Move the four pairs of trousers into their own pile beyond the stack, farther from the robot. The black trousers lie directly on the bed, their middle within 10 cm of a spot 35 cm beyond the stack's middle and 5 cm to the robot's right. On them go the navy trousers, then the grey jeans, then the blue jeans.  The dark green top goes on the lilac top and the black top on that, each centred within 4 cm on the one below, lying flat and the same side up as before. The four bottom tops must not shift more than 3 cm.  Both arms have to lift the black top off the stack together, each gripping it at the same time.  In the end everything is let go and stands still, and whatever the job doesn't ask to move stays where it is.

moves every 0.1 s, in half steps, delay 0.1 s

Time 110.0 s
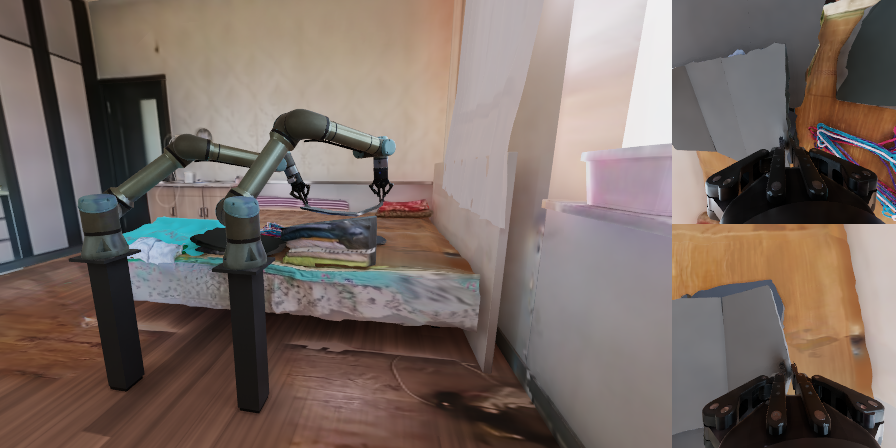C510 R567534628509599513596495473012 L461542657538592510408537513011

R508506523500498500490 L506502517501498496490
R508506525 L509502520500498494490
R510506532500496500490 L508502525500496494490
R510506531 L509502527499498494490
R510506531 L508502525499498494490
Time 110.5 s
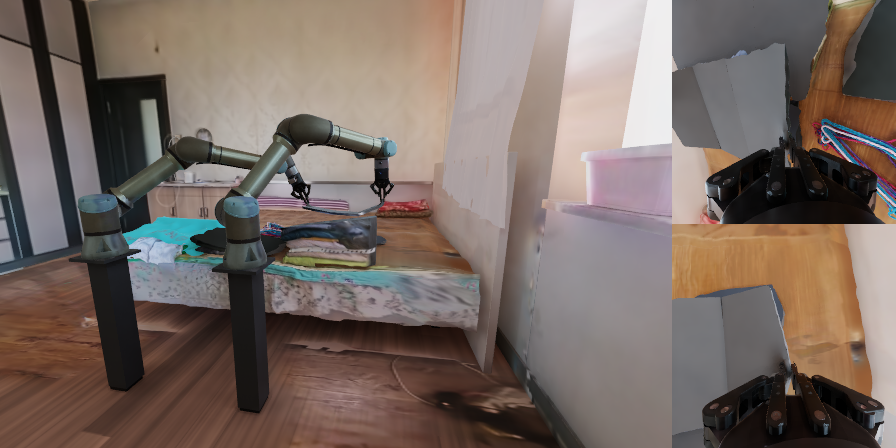C510 R569535635509599513597495474012 L463541662543590511410541511011

R510506531500498500490 L509504527499498494490
R510508532 L510504524500498494490
R510508532 L510504524500498494490
R506506523500498500490 L507504519
R506506523 L506502517499498496490
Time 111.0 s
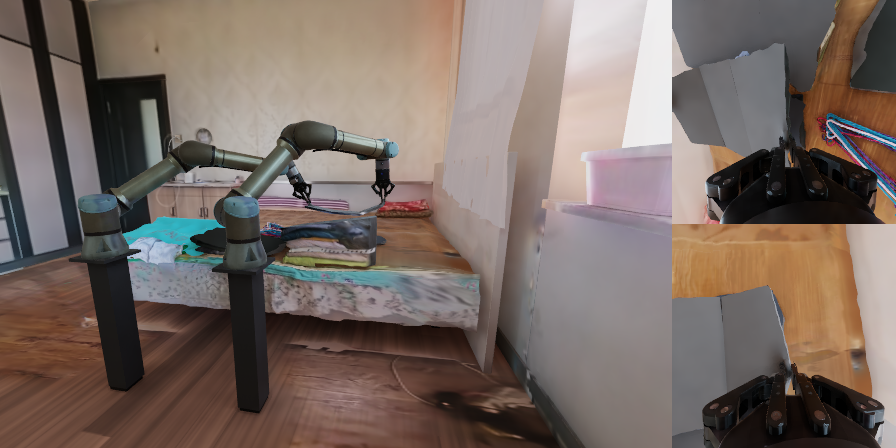C510 R571536641509599514597495475012 L465541666546588512411545510011

R508506525 L509502518499498494490
R510508532500498500490 L508504525499498494490
R510508531 L510504524500498494490
R510508531500496498490 L508504525500498494490
R510508531 L510504524500498494490
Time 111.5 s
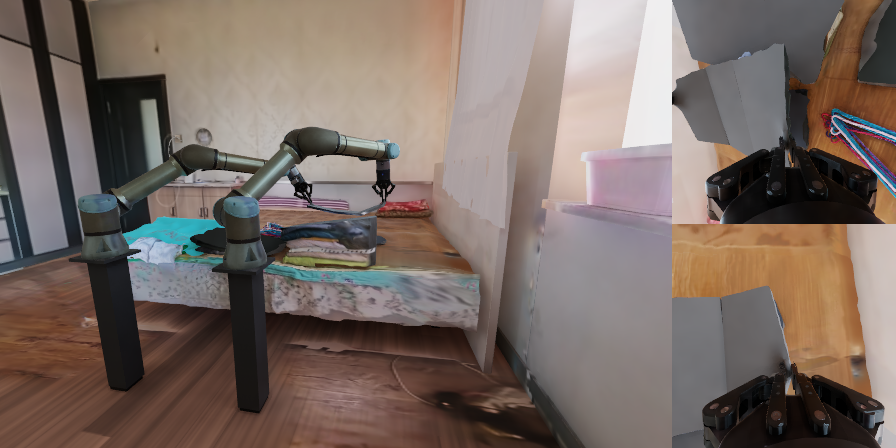C510 R573536647509599514597494477012 L467541671550586513413549508011

R510508532 L511504526499498494490
R510508532 L510504524499498494490
R506508523 L506504517
R505512521500498500490 L506508517501498496490
R505514521500498498490 L507512519501498496490
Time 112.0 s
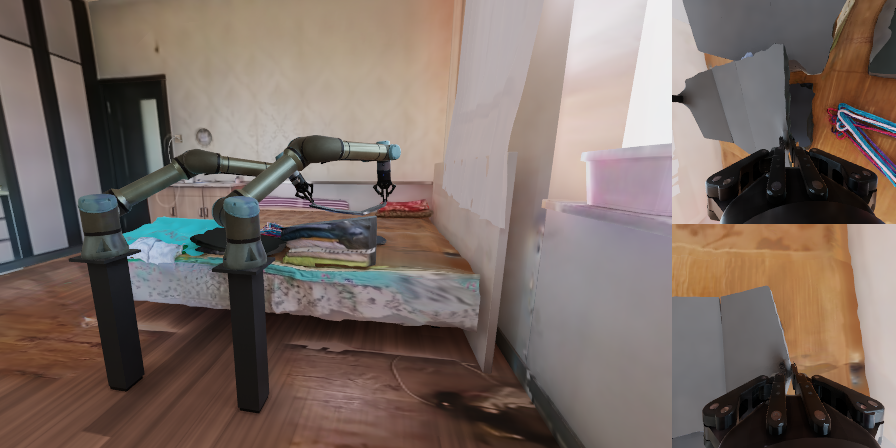C510 R575537653510598514597493478012 L468541675553584513415552507011

R509518529 L508514523500498494490
R509520527499498496490 L508514523499498494490
R509520529 L508514523499498494490
R507518529499498496490 L508514523499498494490
R509518529 L508514523500498494490
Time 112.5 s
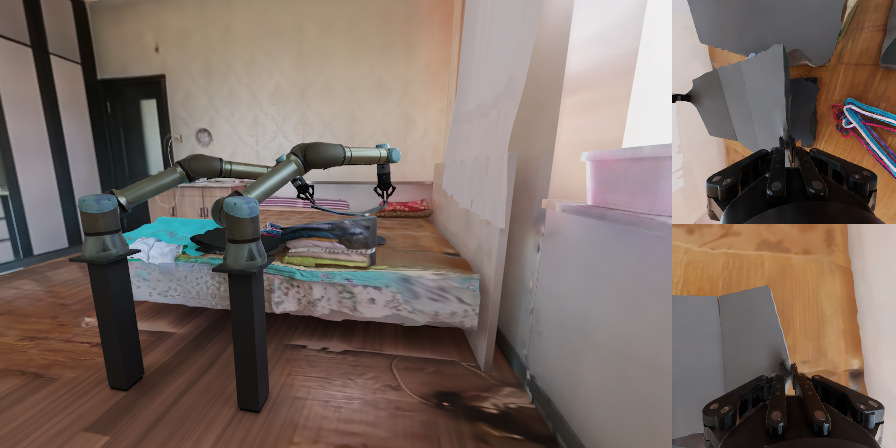C510 R578541660513598514597490480012 L470544681557581514418557505011

R509520527500498498490 L509514520500498494490
R507516519 L506512515
R503522514 L503518512
R500528510500498498490 L502524510500498498490
R503534512 L504530509
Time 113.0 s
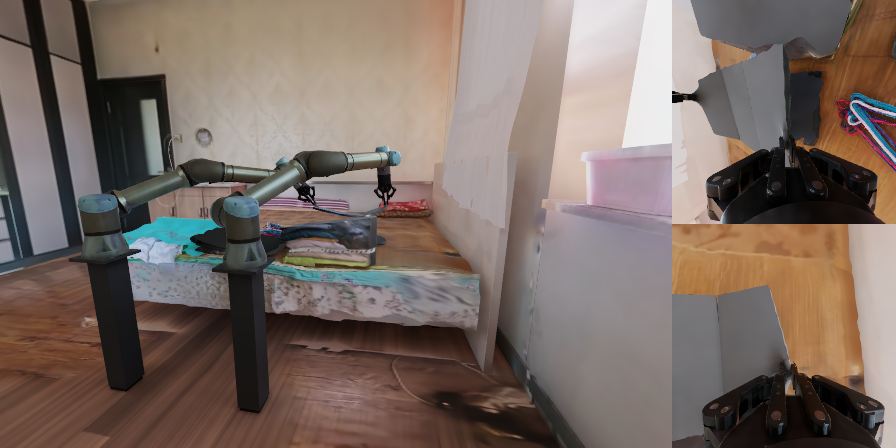C510 R579544664514598514598489481012 L472547684558580515419558505011

R503534512 L504528509
R505530513500500498490 L503532512500500498490
R503534514 L503530512
R503534514499498496490 L503530512499500496490
R503534512 L502530510
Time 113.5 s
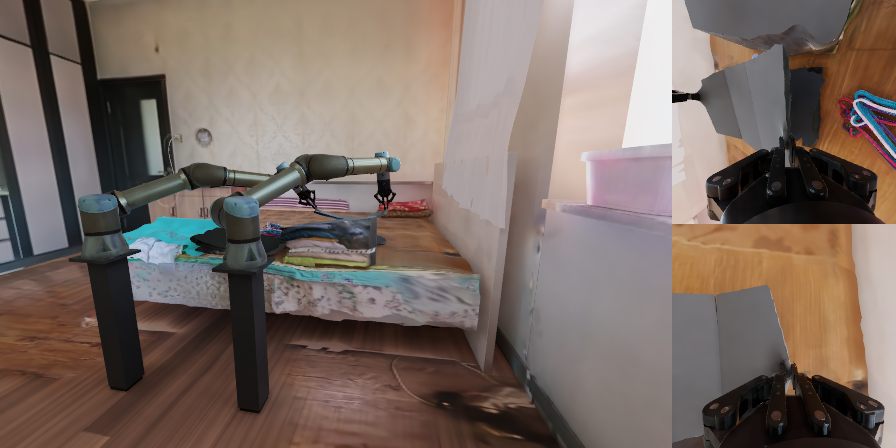C510 R580551666515598514597488481012 L472552686560579515420560504011

R502524508 L502520508
R499528504 L501522504
R499530502500500502490 L500524502
R498538500499500504490 L500534502
R498538500 L500536500
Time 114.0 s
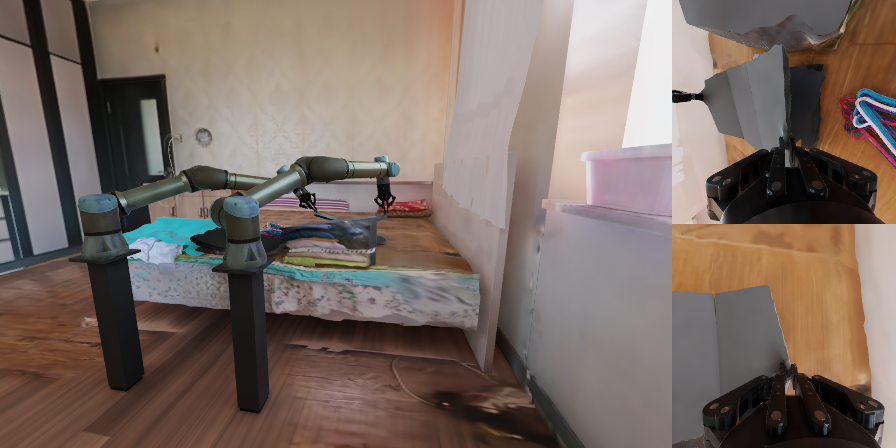C510 R580557668515598515598487482012 L473557686560578515420560504011

R502538500499500504490 L498536500
R500538500501500504490 L498534500
R500538500 L500536502
R500538500501500504490 L500536502
R502528500 L500526502
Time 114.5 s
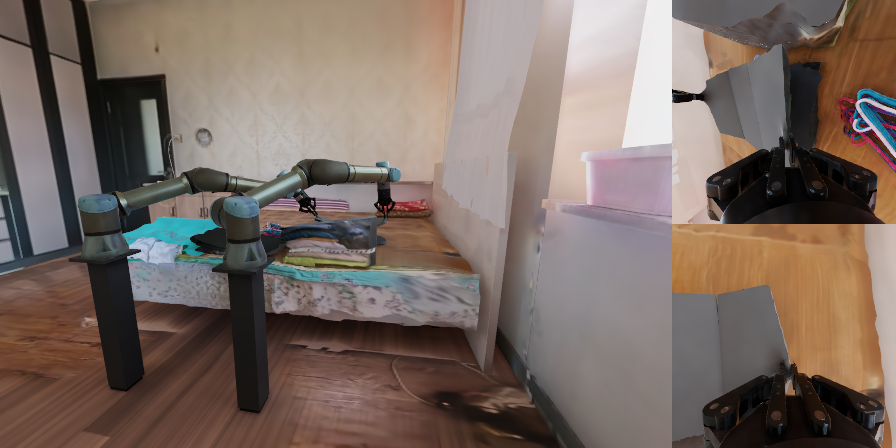C510 R580564668513598515598490482012 L473564686560579515420560504011

R502528500 L500522500
R500530498 L498530500
R500538498 L498534500
R500540498500500502490 L498536500
R500538500 L498534500
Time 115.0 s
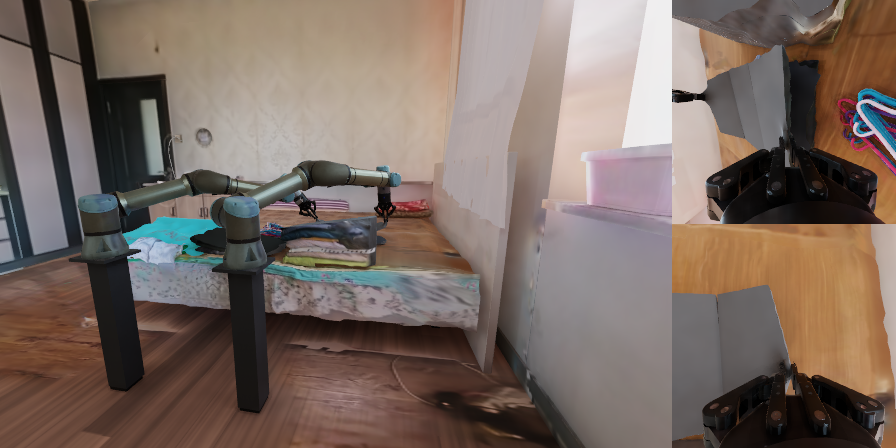C510 R580571668512598515598491482012 L473569686560578515420560504011

R500540498 L500536500
R500538498 L500536500
R500538498499500502490 L500536502
R500530498 L500524502
R501528498 L498524500
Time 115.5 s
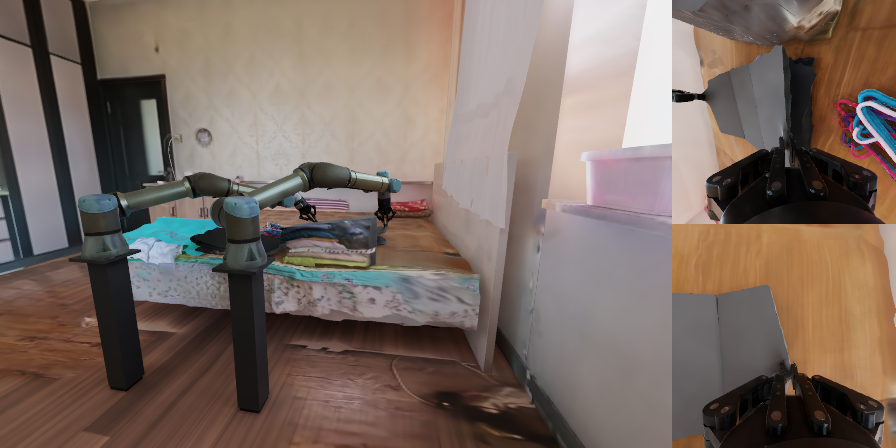C510 R580578668511598515598492482012 L473576686560579515420560504011

R504524499 L498522500
R504530499 L496526501
R502528500 L496526501
R500524498 L496520501
R500524498 L496524501
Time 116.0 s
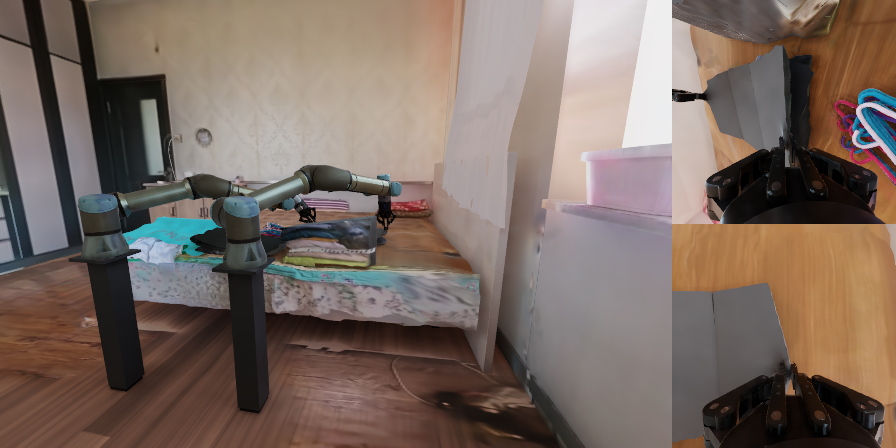C510 R581582668511598515598492482012 L472579687560578515420560504011

R500524498 L498522500
R501522498 L498520500
R501518498 L498514500
R500518498 L498514500
R500518498 L498516500
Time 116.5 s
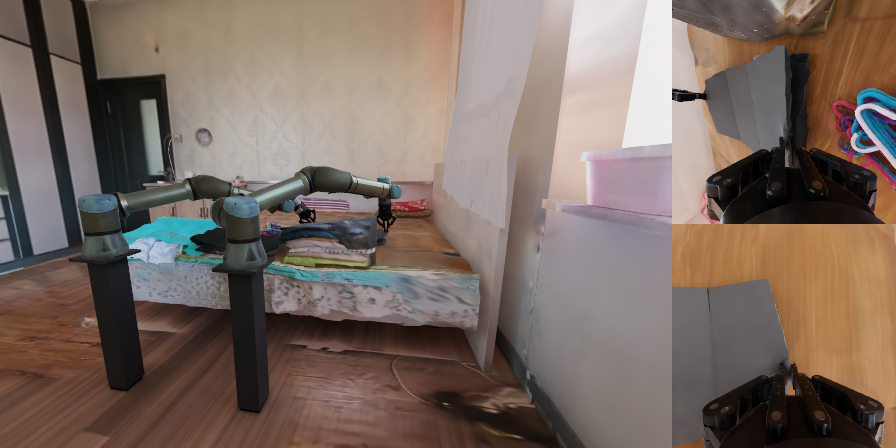C510 R581586667511598515598492482012 L472582687560578515420560504011

R500518498 L498516500
R498516499 L498514500
R498514500 L498512500
R498514500 L498514500
R498514500 L498514500
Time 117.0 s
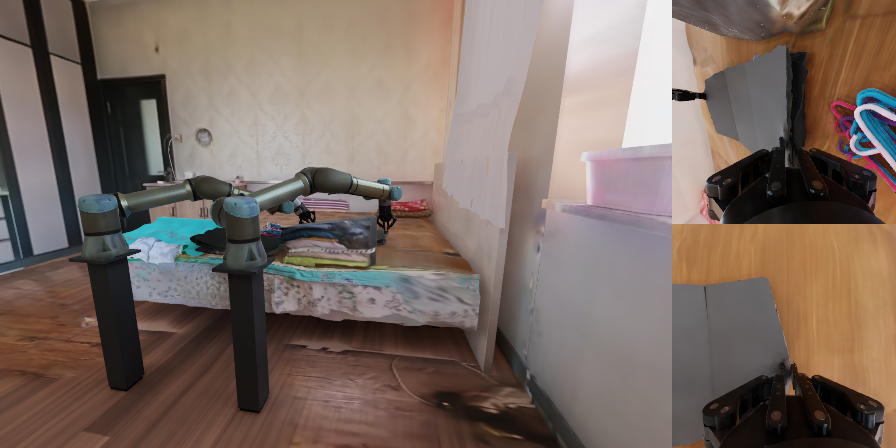C510 R582588667511598515598492482012 L472584687560578515420560504010

R498512499 L498512500
R498512499 L500508500
R498512499 L500508500
R498512500 L500510500
R498514500 L500510500
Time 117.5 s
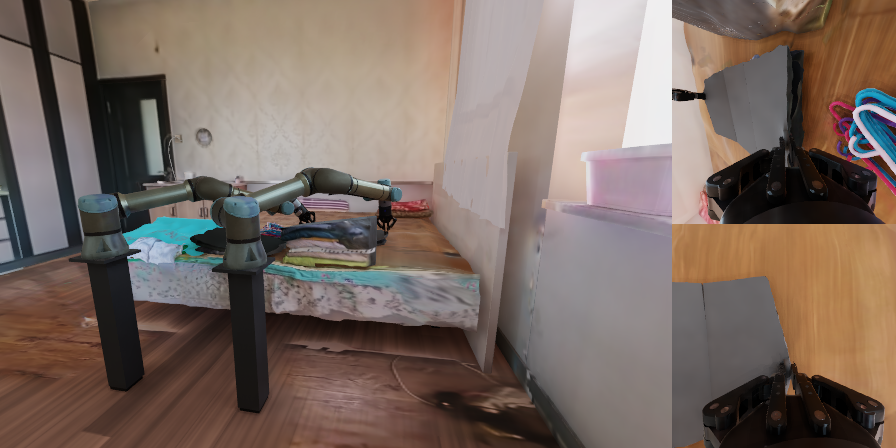C510 R582589667511598515598492482012 L472585687560579515420560504010

R498514499 L500510500
R498512499 L498510500
R498512499 L498510500
R500510500 L498510500
R500510500 L500510498
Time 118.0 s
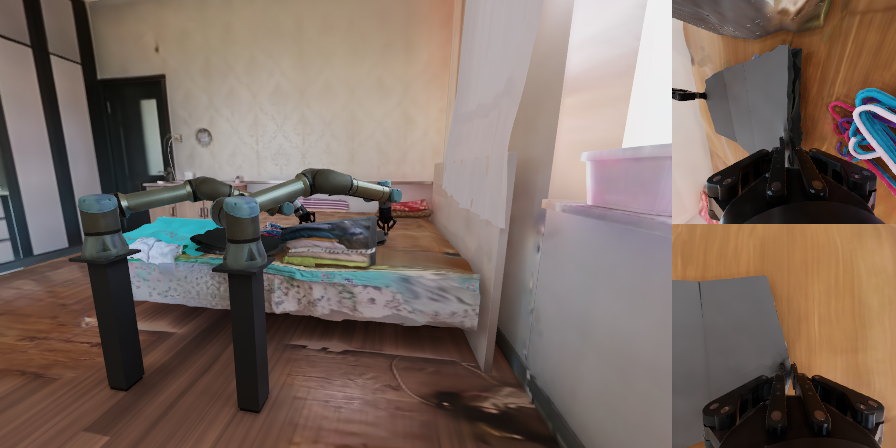C510 R582590667511598515598492482012 L472586687560578515420560504010

R498510499 L500510498
R498506499 L500508498
R498506499 L500506500
L500506500
R498504500 L500504500
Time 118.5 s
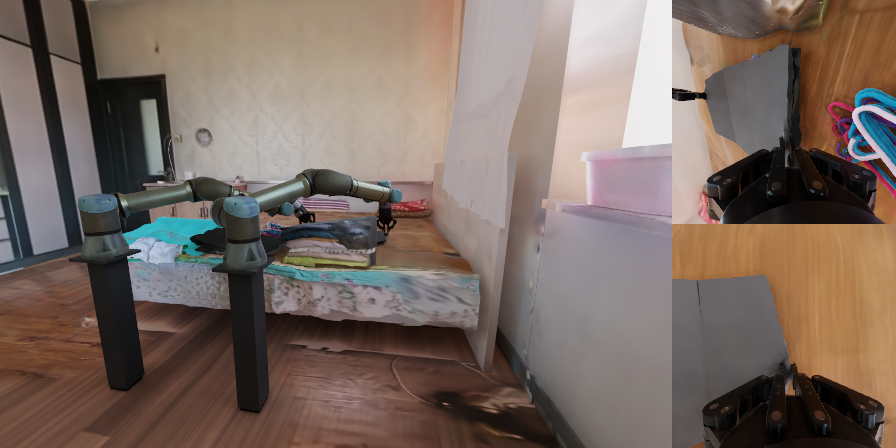C510 R582591667511598515598492482012 L471587687560578515420560504010

R498504500
R498504500
hold
R498498500500500502514 L500498500501498498517
R500496500500500500514 L500496500501498498517
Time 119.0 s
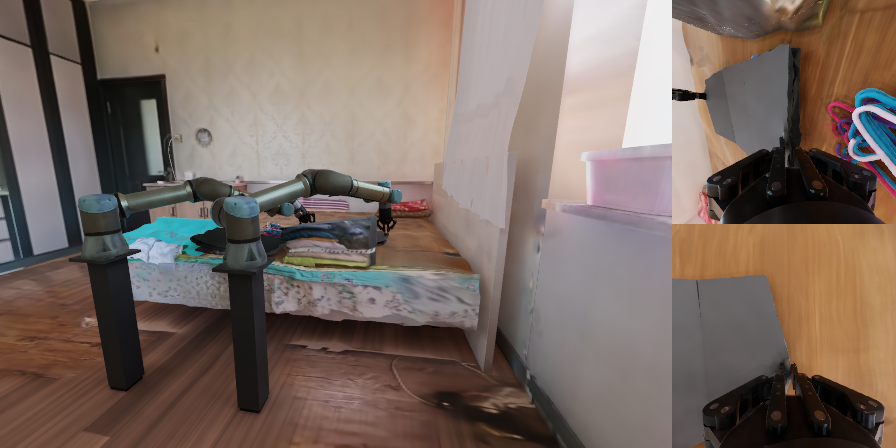C510 R582591667510598515598492482012 L471587687560578515421561504010

R500468498500500500519 L491458498500500500529
R499442494500500500510 L487414497500502502518
R497418495499506502517 L484390487499504511518
R499418494499512504513 L485394483499506521507
R498422482497516505511 L486404462500508525505
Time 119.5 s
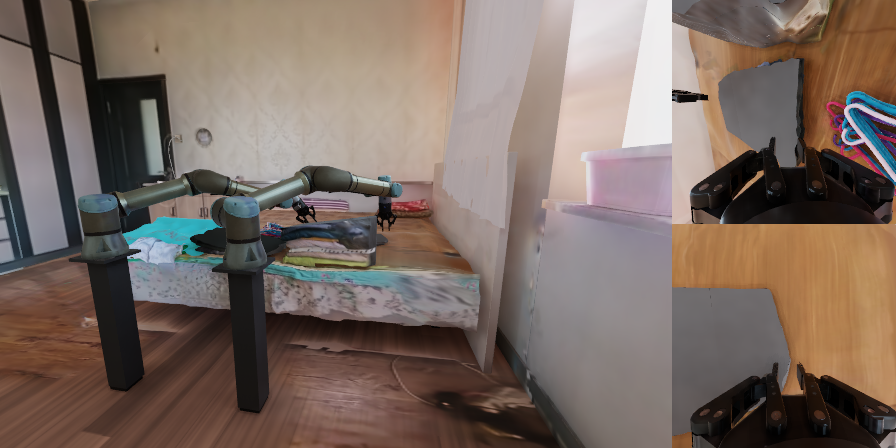C510 R581579666508599513597495478043 L468571684554583513416553505044

R493426471498516507500 L486408446501510522500
R490430459498516507500 L481414435501508518500
R487436456498516507500 L481416435499508519500
R492458469499510502500 L488444460499504513500
R499478486 L496472483500502506500
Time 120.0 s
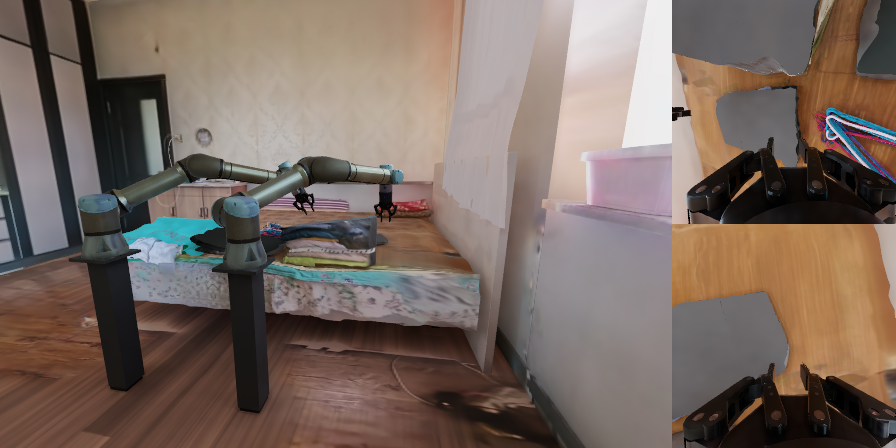C510 R578566659505599511595499467043 L465555672542590509409541510045

R504494499 L500494500
R502494500
R502494500
hold
hold
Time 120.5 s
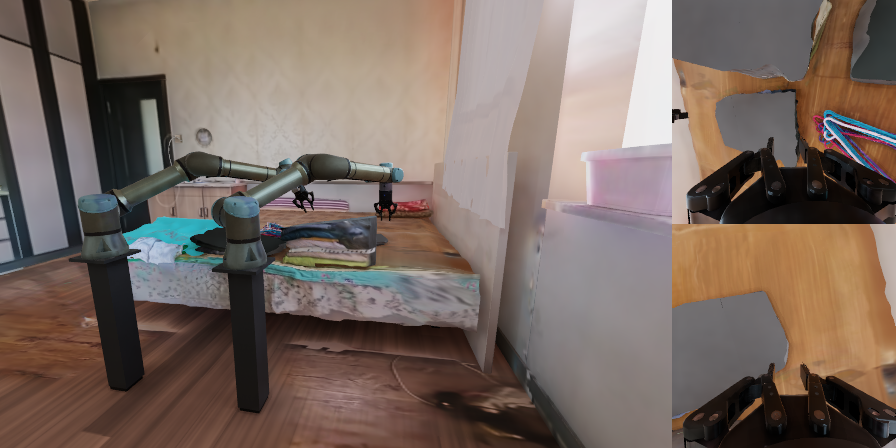C510 R578566659505599511595498467043 L465555672542590509409541510045

hold
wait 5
R500496494
R505486478
R511472454
R515456428
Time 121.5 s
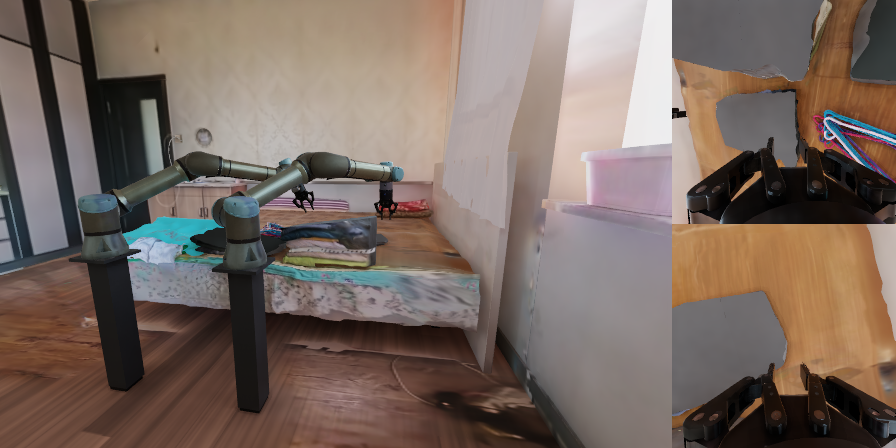C510 R579563655506599511594498467043 L465555672542590510409541510045

R513444404500502502500
R508436383
R499434366499504502500
R488432353
R473434344
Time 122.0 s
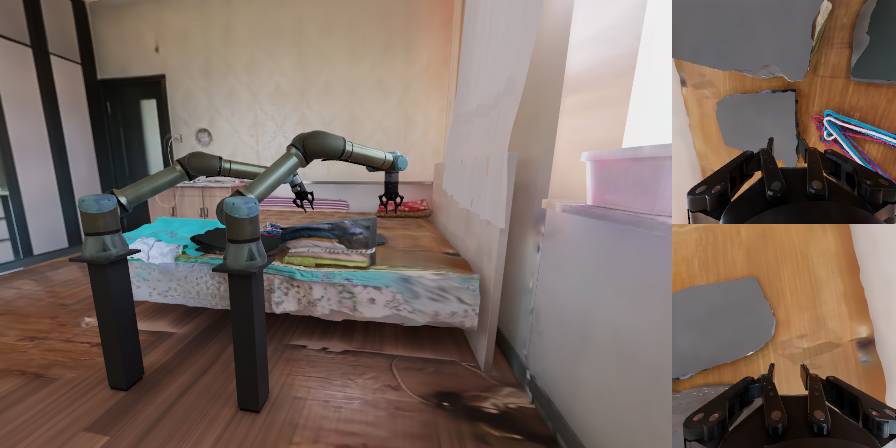C510 R580549628505599510594499465043 L465555672542590510409541510045

R457440338500502500500
R441448338
R429458342500504502500
R420468353
R415480367
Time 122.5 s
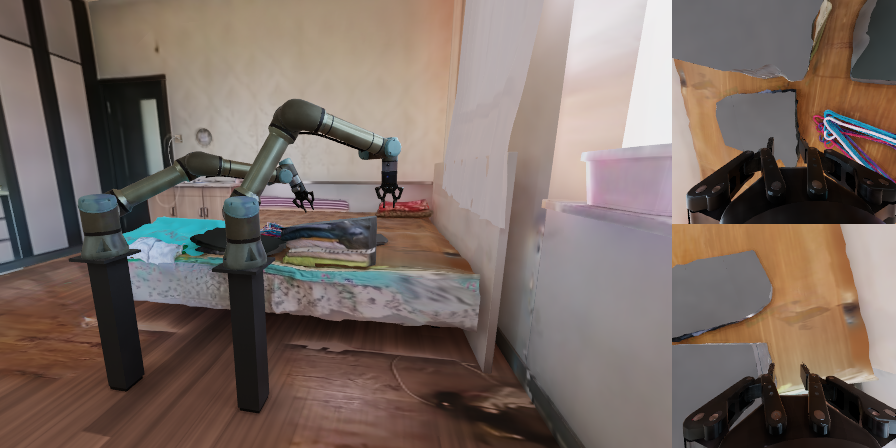C510 R565537588504599510593500463043 L465555672542590510409541510045

R414488381500502502500
R419496401
R431500421
R447504443
R466504465
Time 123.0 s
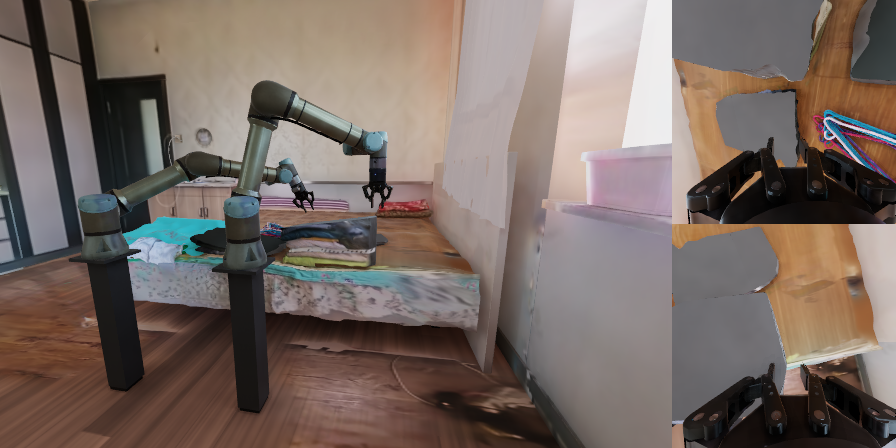C510 R550536568504599510592501462043 L465555672542590510409541510045

R484504485
R495502497
hold
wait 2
L502500483500502502500
L501500432497504511500
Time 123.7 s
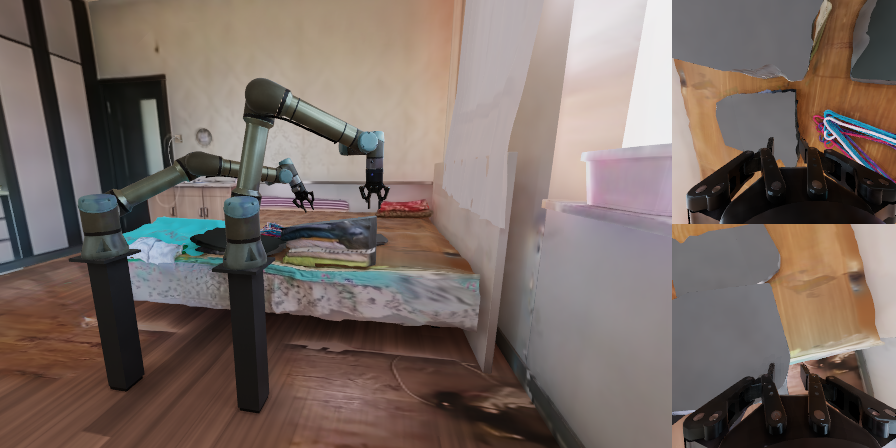C510 R548536567504599510592501462043 L465555671542590509409541510045

L495500365496508524500
L478498307493512537500
L455496278496516542500
L433494274497518544500
L418492296500518541500
